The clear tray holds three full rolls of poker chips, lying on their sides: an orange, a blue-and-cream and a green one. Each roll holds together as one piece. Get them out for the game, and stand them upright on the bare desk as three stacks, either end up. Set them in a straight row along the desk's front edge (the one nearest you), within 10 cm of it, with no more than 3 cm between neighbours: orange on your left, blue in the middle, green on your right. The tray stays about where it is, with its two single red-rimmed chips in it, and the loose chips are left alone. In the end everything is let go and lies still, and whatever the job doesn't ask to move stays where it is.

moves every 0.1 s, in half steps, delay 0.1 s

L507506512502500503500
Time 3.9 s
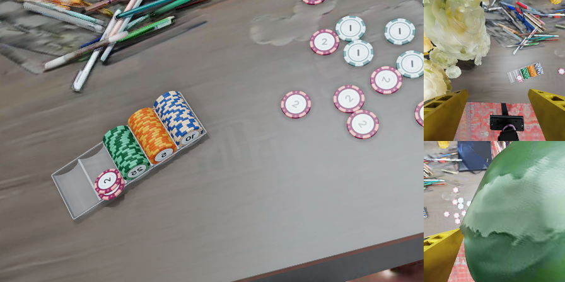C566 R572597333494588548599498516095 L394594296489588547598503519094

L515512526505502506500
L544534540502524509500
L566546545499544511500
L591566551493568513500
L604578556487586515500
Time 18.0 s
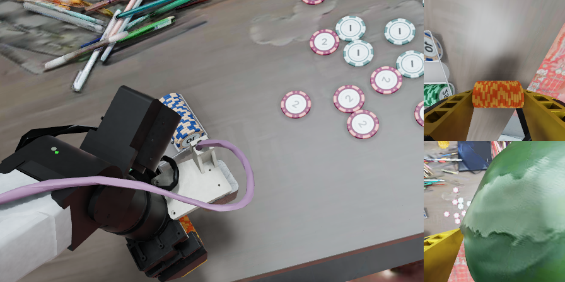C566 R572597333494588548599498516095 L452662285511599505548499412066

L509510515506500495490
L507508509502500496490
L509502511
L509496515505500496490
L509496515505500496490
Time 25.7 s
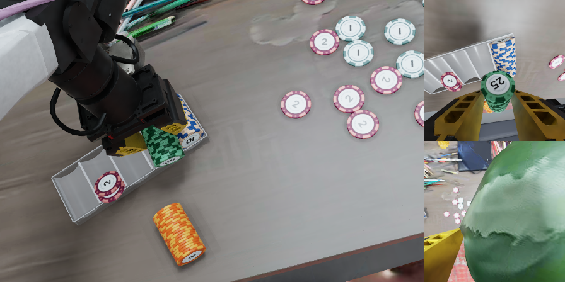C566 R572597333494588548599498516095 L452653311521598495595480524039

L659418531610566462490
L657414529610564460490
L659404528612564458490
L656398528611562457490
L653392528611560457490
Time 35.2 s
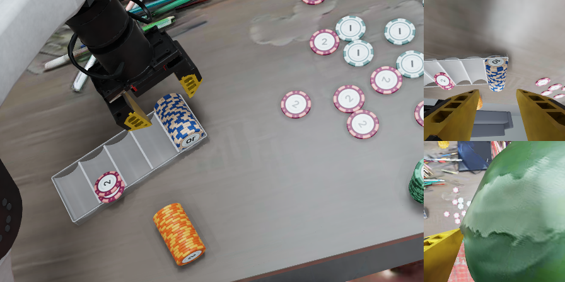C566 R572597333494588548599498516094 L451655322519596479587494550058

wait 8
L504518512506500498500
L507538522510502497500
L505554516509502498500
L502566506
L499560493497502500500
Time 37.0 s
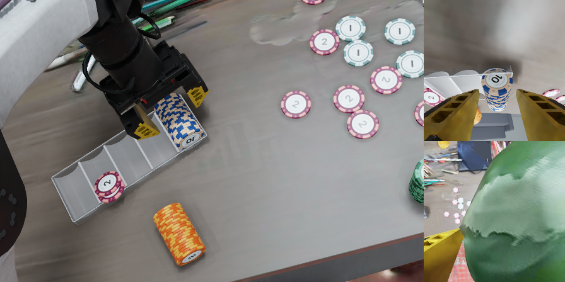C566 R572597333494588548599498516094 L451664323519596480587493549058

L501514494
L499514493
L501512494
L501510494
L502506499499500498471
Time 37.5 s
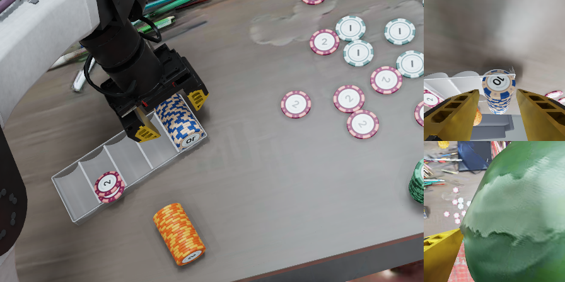C566 R572597333494588548599498516094 L451665322519596480587493549058

L502502499500500500471
L503500500500500500485
L500500500500500500490
L500500500500500500490
L500500500500500500490
L501486494497500500490
L499474488496500501490
L498452491
L499432493
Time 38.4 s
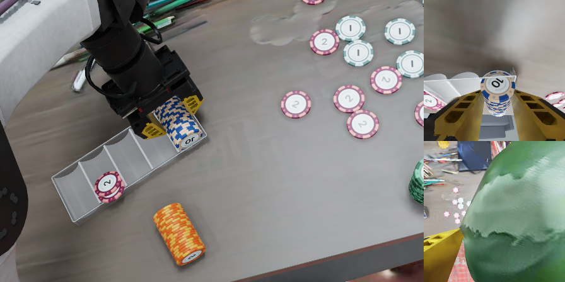C566 R572597333494588548599498516094 L451665322518596479587494549039

L520412510514506495490
L540404522530514489490
L565404525558530483490
L590398534584546475490
L602398520596556471490
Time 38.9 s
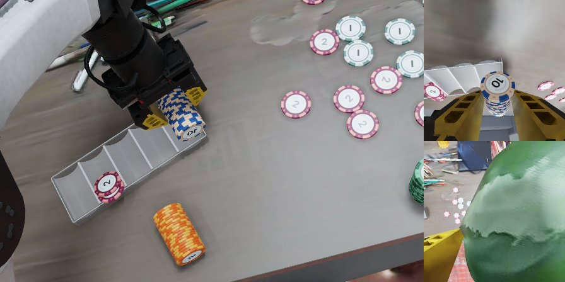C566 R572597333494588548599498516094 L455658322519597487590488542039

L603402518602560468490
L602410514605560469490
L604410510607560468490
L608406512608560466490
L611398512609560464490
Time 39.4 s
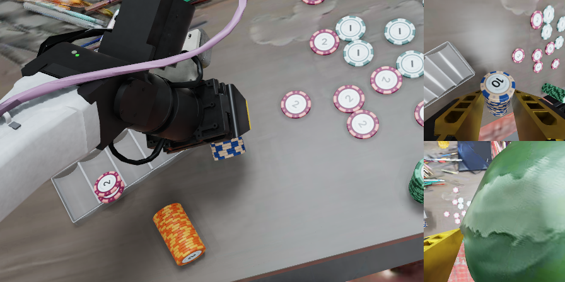C566 R572597333494588548599498516094 L469653313531593518595468501039

L609392514609558461490
L607388510609556461490
L607384508608556459490
L608378505608554456490
L605374504606554453490
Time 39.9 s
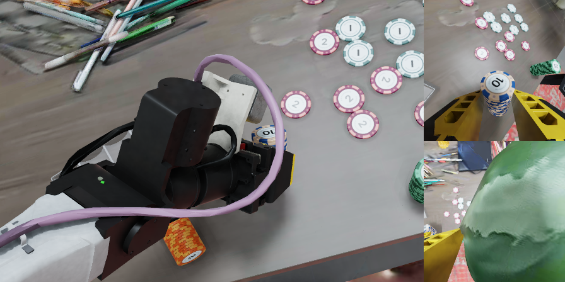C566 R572597333494588548599498516094 L484654302554574540580468449039

L603368498604552452490
L600366495602552451490
L597374491599552451490
L590394488590546456490
L583406486584542458490
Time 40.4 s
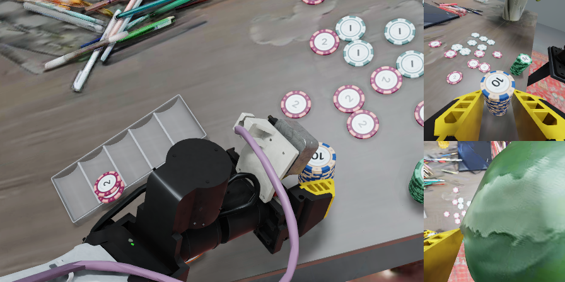C566 R572597333494588548599498516094 L495653297574551544559483421039

L584426488567532463490
L584444488553524467490
L572458495536518472490
L560464502526512478490
L545446516523506477490
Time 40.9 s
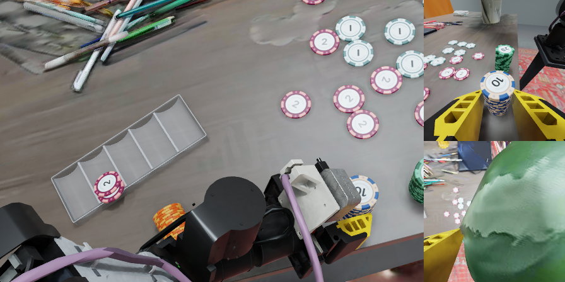C566 R572597333494588548599498516094 L506662291584541536541496409039

L532444515518504481490
L523444513516502482490
L523444513516502482490
L523444513516502482490
L523444513516504482490
L523446513516504482490
L521448511515502483490
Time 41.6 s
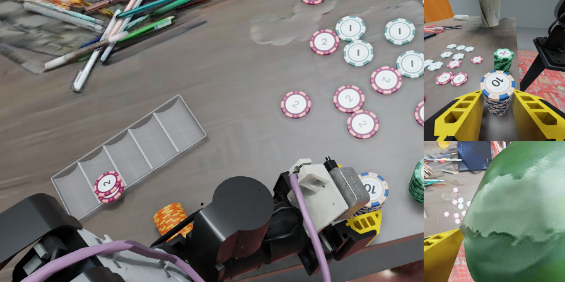C566 R572597333494588548599498516094 L509662292585538536540498408039

L516454508515502486490
L511464504511502489490
L507472502508502491490
L505478504507502492490
L501486502
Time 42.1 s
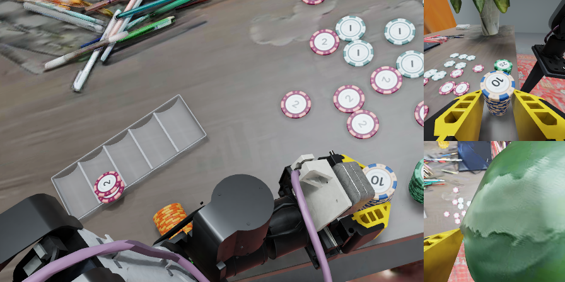C566 R572597333494588548599498516094 L511657293587532537539501408039

L501490502
hold
hold
hold
L501506502500498503490
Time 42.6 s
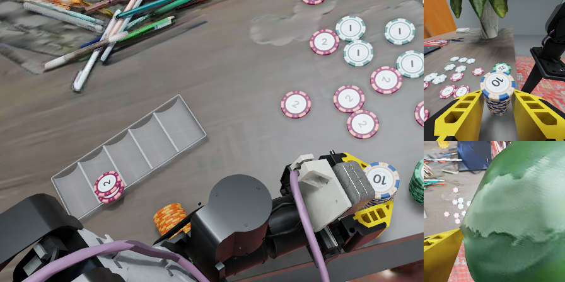C566 R572597333494588548599498516094 L512656293588529537538501408039

L505514504
L509518505
L511524507
L508536504
L503542500
L497544500496498505490
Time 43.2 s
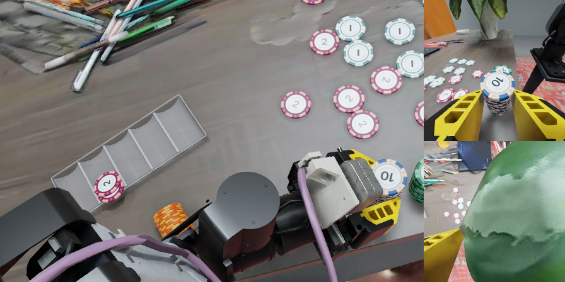C566 R572597333494588548599498516094 L514657293589528537538502407039

L496544501496498508490
L496532501496498505490
L496524501498498504490
L496518501
L496518501
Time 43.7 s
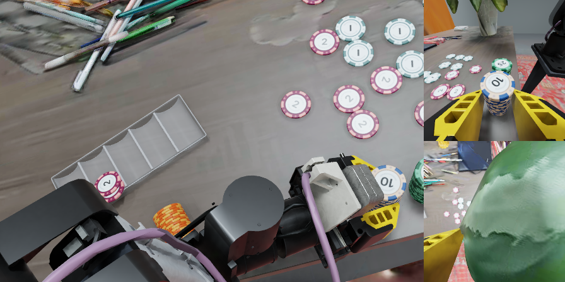C566 R572597333494588548599498516094 L514661293588530536538502407039

L496520501496498505519
L496522501496496505519
L494524499496498505514
L489538496491498512500
L487544493490498513500
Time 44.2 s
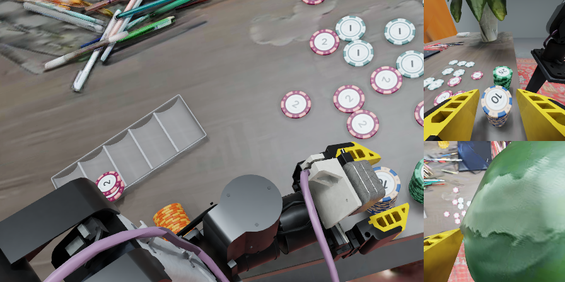C566 R572597333494588548599498516094 L515658294589525537538503407057

L488536494491498512500
L474532482491502515500
L460526468491506517500
L436522456491514527500
L422504452495520529500
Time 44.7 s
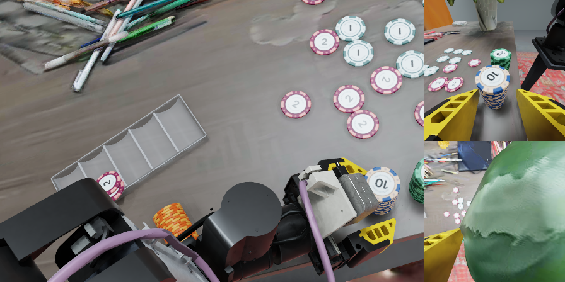C566 R572597333494588548599498516094 L510665291587536535537502407058

L421494460500526536500
L425508459502532544500
L436514461504536550500
L439518461504538550500
L443510466507540551500
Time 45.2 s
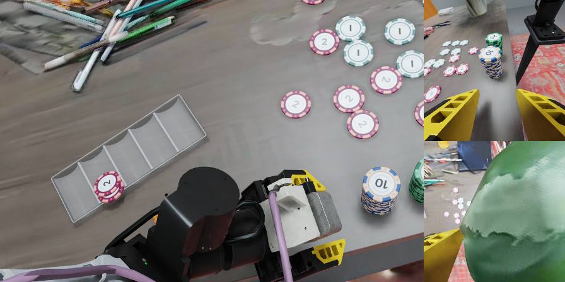C566 R572597333494588548599498516094 L497662286580553526523512404058

L442500471508540549500
L438498470509542554500
L431496470510544555500
L418496470512546564500
L408496473514548570500
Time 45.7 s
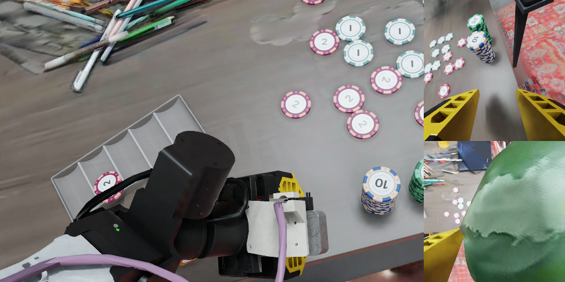C566 R572597333494588548599498516094 L488660285566574516495525403058

L396490477519554579500
L387484482522558587500
L384476491526558592500
L384468497528558595500
L389466500529558596500
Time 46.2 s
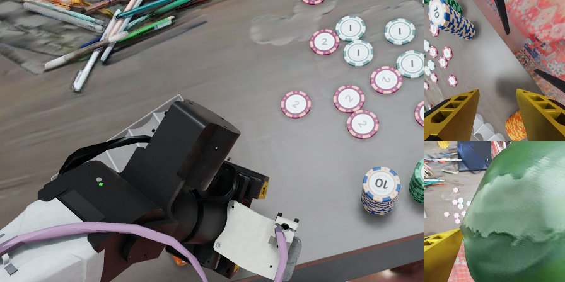C566 R572597333494588548599498516094 L475656286534593514458528414058

L394466501529558596500
L403472502529554592500
L411474503528552588500
L423486499523542568500
L431496496518534552500
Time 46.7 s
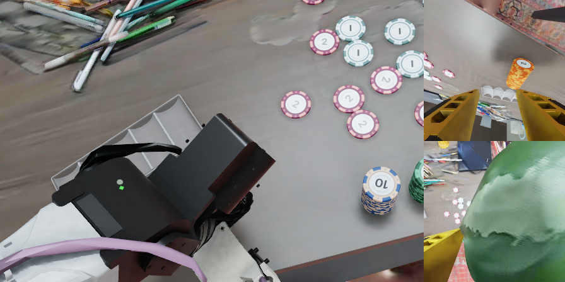C566 R572597333494588548599498516094 L462650288489594533418510444058

L438518482505516532500
L449530474497504515500
L468518482
L483506488
L489494493
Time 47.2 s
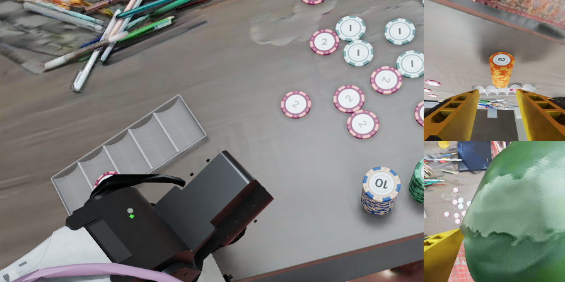C566 R572597333494588548599498516094 L454655286478590537412497453058

L488494494
L485494491
L485494491
L487496490
L487500490
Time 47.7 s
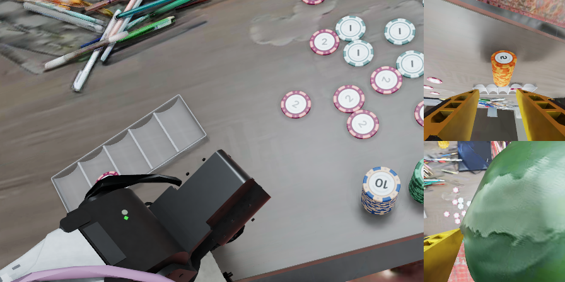C566 R572597333494588548599498516094 L454654287479590538412500452058

L490502490
L492502493
L498500497
hold
hold
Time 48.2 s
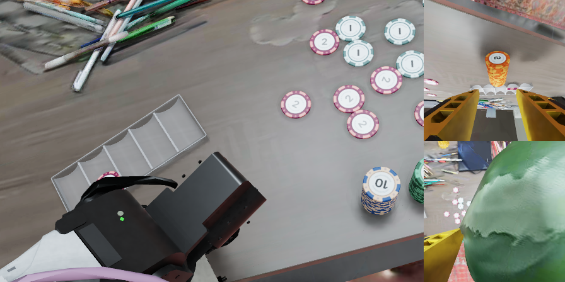C566 R572597333494588548599498516094 L452654285477590537412497452058

hold
L512518509505500494500
L521534514511500489500
L518550514508500491500
L516556511507500492500
L508550504502500499500
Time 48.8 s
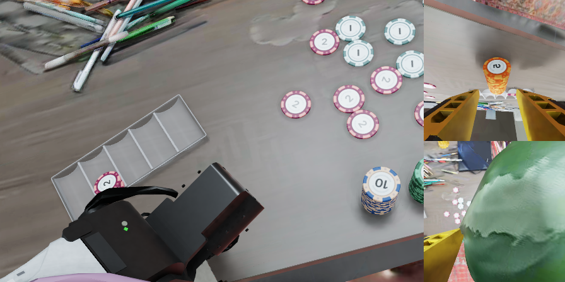C566 R572597333494588548599498516094 L452659285479590538412499452058

L499542496497500502500
L504524499
L507514502
L508508504
L507508502
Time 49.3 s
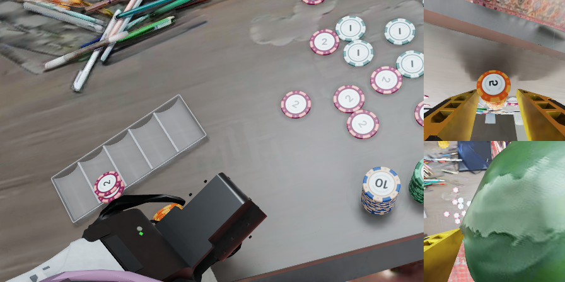C566 R572597333494588548599498516094 L451665284478590536412497452058

L505508504
L505508504
L504506502
L504504502
L503502500502500499471
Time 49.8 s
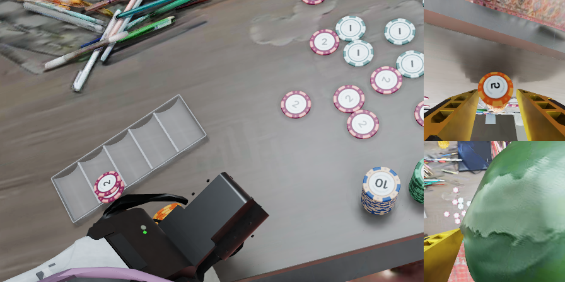C566 R572597333494588548599498516094 L452666285478591536412497452058

L502502499500500500471
L500500500500500500485
L499500498500500500490
L499500498500500500490
L499500498500500500490
L495486494497500502490
L490470487494498505490
L504454479487490493490
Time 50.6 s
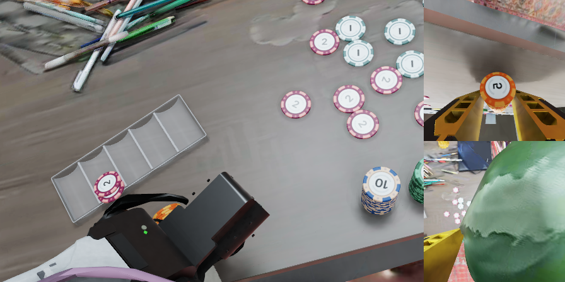C566 R572597333494588548599498516094 L452666285478590536412498452039

L522436476481482479490
L562428492482464448490
L592428504481450424490
L602434517478438410490
L608434522478434403490
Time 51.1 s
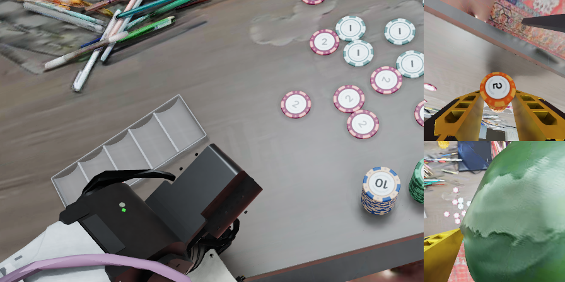C566 R572597333494588548599498516094 L458659282493598521423508437039

L614430533480434399490
L620422541483434394490
L622414552486434391490
L619412555487434389490
L611414551486436391490
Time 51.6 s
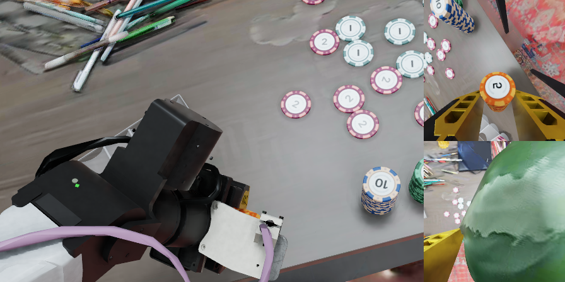C566 R572597333494588548599498516094 L471654285532594513463525411039

L605412550488440393490
L598408551494446398490
L589402552499450402490
L583398552504456408490
L579394550510460411490
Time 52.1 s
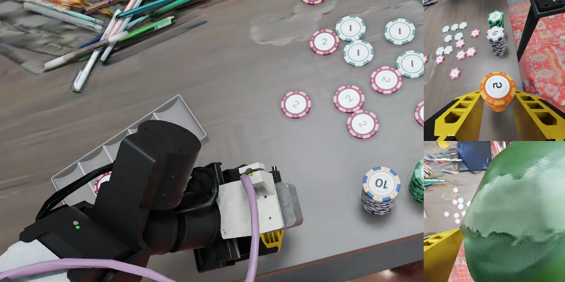C566 R572597333494588548599498516094 L482654288564573522515516403039

L578400541513466419490
L571414539513470426490
L564440534515478445490
L563456532515484458490
L555470525516494472490
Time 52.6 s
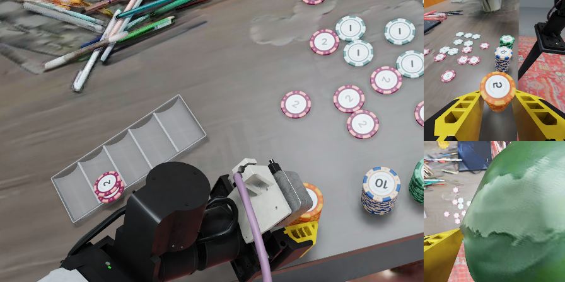C566 R572597333494588548599498516094 L491657288577554534541499409039

L546482517515502483490
L534466521518502484490
L531448524521502481490
L527446525519500482490
L527446525519500482490
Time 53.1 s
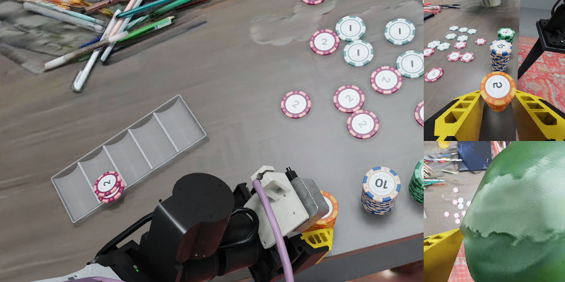C566 R572597333494588548599498516094 L495662287577555533541496409039

L526448523519500482490
L526448523519500482490
L526448523519500482490
L523450523518500484490
L520456520515500486490
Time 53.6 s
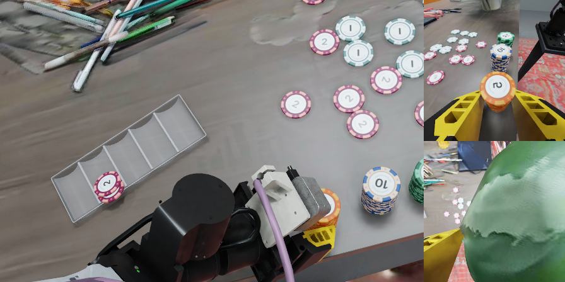C566 R572597333494588548599498516094 L496660288578552534541498409039

L514466515513500490490
L509478508508500494490
L502490503
L500496500
hold
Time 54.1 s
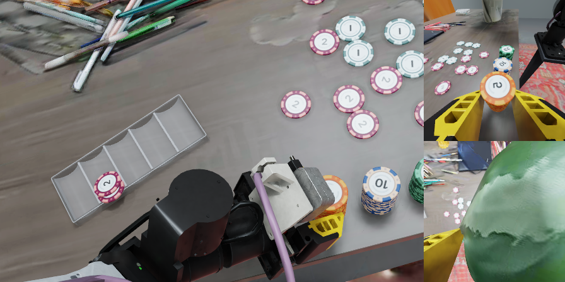C566 R572597333494588548599498516094 L498656290581546537541501409039

hold
L506502505503502498490
L513506510508500494490
L512520509505500496490
L508536504
L500538500497502502490
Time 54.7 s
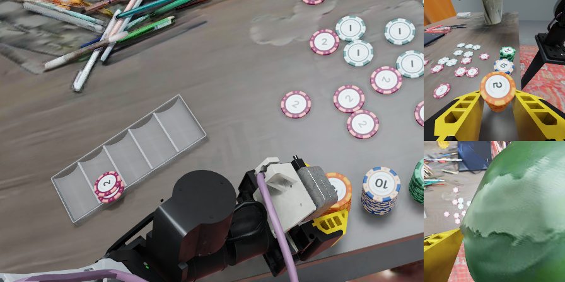C566 R572597333494588548599498516094 L499658291582544538541502409039

L496536495495500504490
L495524494
L496516495
L496514495
L494516495
